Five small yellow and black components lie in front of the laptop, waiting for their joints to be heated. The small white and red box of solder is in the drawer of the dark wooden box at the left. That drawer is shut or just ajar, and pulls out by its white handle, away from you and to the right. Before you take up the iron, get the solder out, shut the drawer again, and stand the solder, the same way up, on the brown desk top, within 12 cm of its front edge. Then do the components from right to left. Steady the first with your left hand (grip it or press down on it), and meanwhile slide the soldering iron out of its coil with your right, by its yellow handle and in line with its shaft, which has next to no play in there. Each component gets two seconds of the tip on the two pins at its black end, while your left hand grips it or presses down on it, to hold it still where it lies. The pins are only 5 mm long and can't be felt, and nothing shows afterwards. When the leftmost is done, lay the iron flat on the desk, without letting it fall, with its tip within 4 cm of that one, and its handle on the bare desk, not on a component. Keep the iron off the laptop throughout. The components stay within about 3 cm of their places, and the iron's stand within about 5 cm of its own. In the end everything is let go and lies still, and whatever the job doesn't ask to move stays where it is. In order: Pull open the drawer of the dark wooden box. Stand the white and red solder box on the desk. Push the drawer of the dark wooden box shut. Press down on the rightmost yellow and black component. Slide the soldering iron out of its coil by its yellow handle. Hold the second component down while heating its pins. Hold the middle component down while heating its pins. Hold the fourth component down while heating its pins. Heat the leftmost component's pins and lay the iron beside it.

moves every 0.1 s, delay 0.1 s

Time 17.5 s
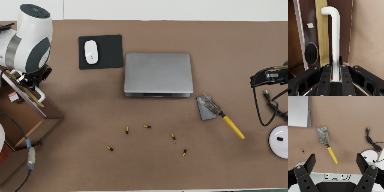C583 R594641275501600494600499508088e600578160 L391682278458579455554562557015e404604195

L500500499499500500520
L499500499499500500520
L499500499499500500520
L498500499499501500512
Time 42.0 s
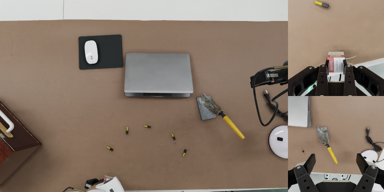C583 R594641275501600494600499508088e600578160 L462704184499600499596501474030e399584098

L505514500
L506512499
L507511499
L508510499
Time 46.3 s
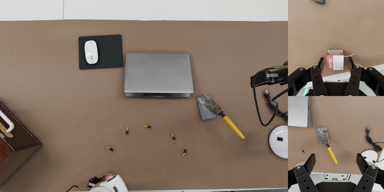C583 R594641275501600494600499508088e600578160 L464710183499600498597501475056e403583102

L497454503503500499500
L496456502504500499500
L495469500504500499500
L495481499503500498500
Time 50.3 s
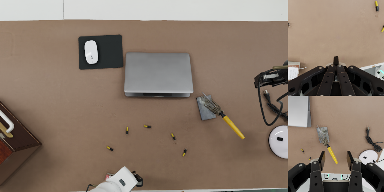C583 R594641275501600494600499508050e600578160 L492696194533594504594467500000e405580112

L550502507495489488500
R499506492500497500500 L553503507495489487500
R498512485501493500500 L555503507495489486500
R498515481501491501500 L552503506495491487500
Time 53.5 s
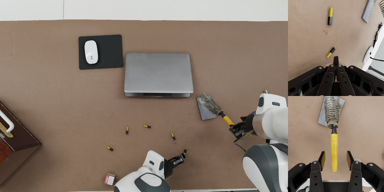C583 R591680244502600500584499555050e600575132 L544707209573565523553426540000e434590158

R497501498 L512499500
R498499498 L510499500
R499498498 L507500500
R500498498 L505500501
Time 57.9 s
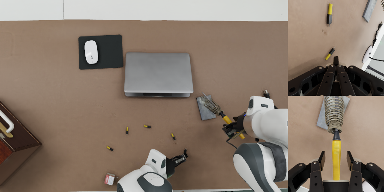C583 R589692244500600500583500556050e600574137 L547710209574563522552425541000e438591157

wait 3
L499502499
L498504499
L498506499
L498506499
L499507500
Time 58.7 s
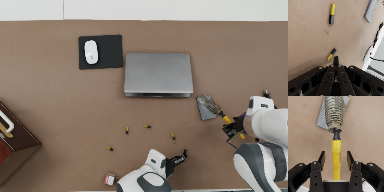C583 R589692244500600500583500555050e600574137 L547710209574564522552425541000e438591157

L500507500
L501508501e507502495
L501508501e508503495
L502507500
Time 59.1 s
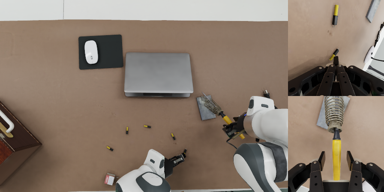C583 R589691244500600500583500555050e600574136 L546712209574564522552425541000e438591157

L503506499
L503505501
L503504502
L503504503
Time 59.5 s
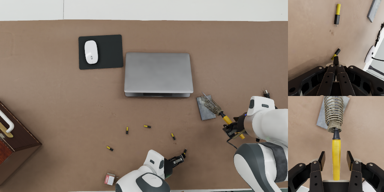C583 R590691244500600500583500555050e600574136 L546712208574564522552425541000e438591156

L502504502
L502505501
L502505500
L502504500
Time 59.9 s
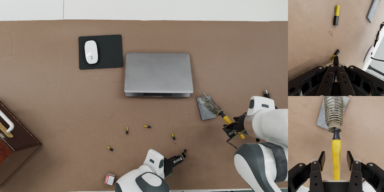C583 R590691244500600500583500555050e600574136 L546712209574563522552425541000e439591156

L502503501
L502501502
L502501502
L502501502
L502501502
L502501502
L502501502
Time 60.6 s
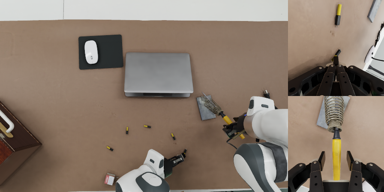C583 R590692244500600500583500555050e600574136 L546713208574563522552425541000e439591156

L501501501
hold
hold
hold
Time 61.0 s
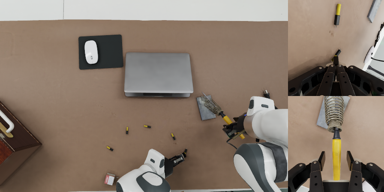C583 R590692244500600500583500555050e600574136 L547713209575563522551425541000e439592156

hold
L499503500
L499505500
L499505500
L499505500
L499505500
L499505500
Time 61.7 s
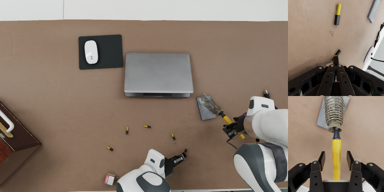C583 R590692244500600500583500555050e600574136 L547713209575563522551425542000e439592156

L499505500
L498505500
L498505500
L498505500
R501502501 L499501500
R503504501 L499498500
R502504501 L499495500
R502503501 L499492500
R501502502 L499491500
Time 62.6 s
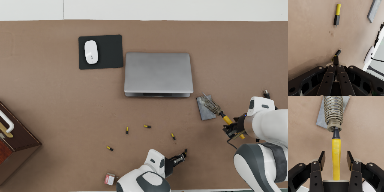C583 R590692243500600500583500555050e600574136 L547713209574563522551425541000e439592156

R501502502 L500491500500499500500
R501502502 L502490500
R501502502 L504490501500498500500
R501501502 L505490501500497500500e503498490
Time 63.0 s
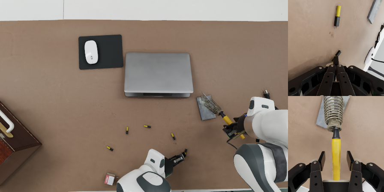C583 R590692243500600500584500555050e600574136 L546713209574564523552425542000e440592156

R501501502 L506490501500497499500e504499488
R501501501 L506491501500497499500
L507492500499497499500
L506492501499496499500
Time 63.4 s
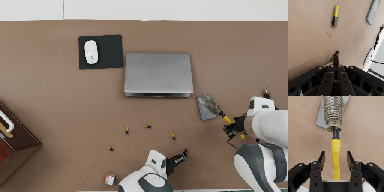C583 R590692243500600500584500555050e600574136 L547713209573564525551425542000e441592154

L505492502499496499500
L503492502
L502492501
L501492501
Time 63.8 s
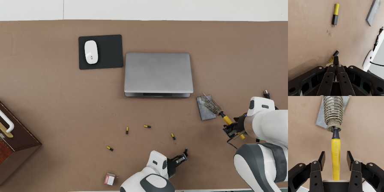C583 R590692243500600500583500555050e600574136 L548713210572564527550425544000e442593153

L501492501
L501492501
L500493500
L500494499
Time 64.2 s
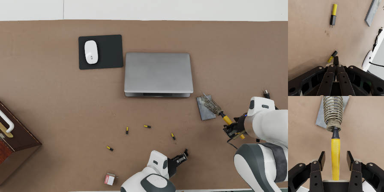C583 R590692243500600500583500555050e600574136 L549712210572564527550425544000e442593153

L499495498
L499496498
L498496499
L498496499
L498497499
L498498499
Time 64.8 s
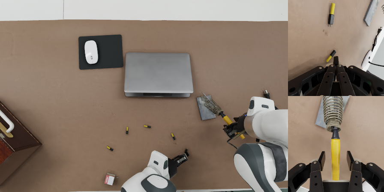C583 R590693243500600500583500555050e600574137 L549711210572564527549425544000e442593153

L498499499
L497501498
L497501498
L497501498
L498501499
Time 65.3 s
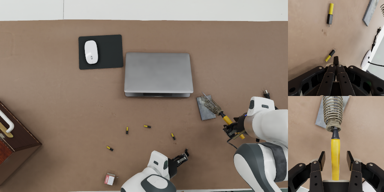C583 R590693244500600500583500555050e600574137 L549711210572564527549425544000e442592152

hold
hold
hold
hold
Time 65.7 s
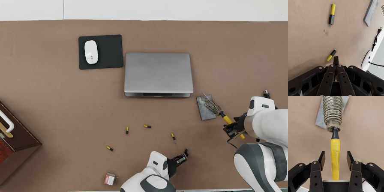C583 R590692244500600500583500555050e600574137 L548711210572564527549425544000e442592152

hold
L501502500
L500504500
L500505500
L500507500
L500507501
L501508501e508503493
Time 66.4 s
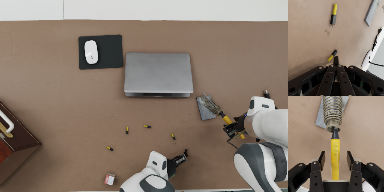C583 R590692244500600500583500555050e600574137 L548711210572564527549425545000e442592152

L501509501e509504492
L502510500
L503510498
L503510499
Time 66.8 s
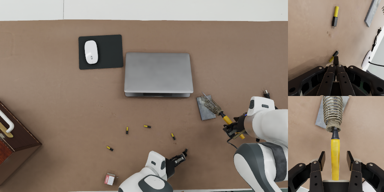C583 R590693244500600500583500555050e600574137 L547712210573563528549425544000e442592151

L503509502
L503508502
L504508502
L504508501
L504508501
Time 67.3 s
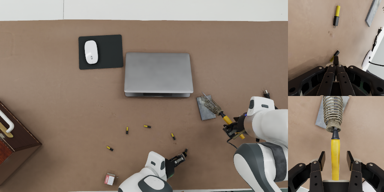C583 R590692244500600500583500556050e600574137 L547712209573563527549425544000e442592150

L504508501
L504506502
L503505502
L503505502
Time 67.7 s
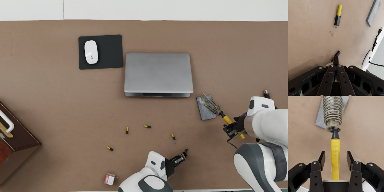C583 R590692244500600500583500556050e600574137 L547713209573563527548425545000e443592150

L502505502
L501505501
L500505501
L499505500
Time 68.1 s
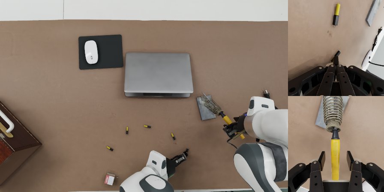C583 R590693244500600500583500556050e600574137 L549713210573562527548424544000e444593150

L498505500
L498505500
L498505500
R500500500500500500460 L498505500
R500500500500500500460 L498505500
R500500500500500500460 L498505500
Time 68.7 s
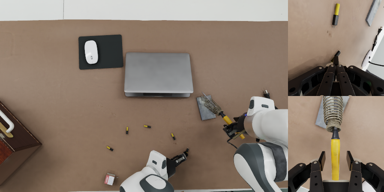C583 R590692244500600500583500556034e600574137 L549713210573562527548424544000e444593150

R500500500500500500466 L498505500
R500500500500500500481 L498505500
R500500501500500500482 L498505500
R500500501500500500482 L498505500
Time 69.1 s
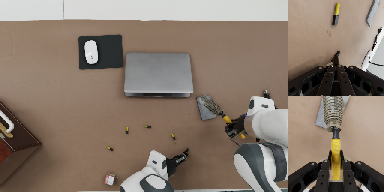C583 R590692244500600500583500555019e600574137 L549713210573562527548424544000e444593150

L498505500
L498505500
L498505500
L498505500
L498505500
L498505500
L498505500
L498505500
L498505500
L498505500
R501499498 L498505500
R503497496 L498505500
R506495492 L498505500
R508493488 L498505500
R511491483 L498505500
R513489479 L498505500
R513489476 L498505500
R513489475 L498505500
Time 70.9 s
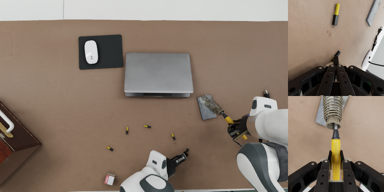C583 R592692242500600499584501555019e601574135 L549713210573562527548424544000e444593150

R511490476 L498505500
R508492480 L498505500
R508492481 L498505500
R508493482 L498505500
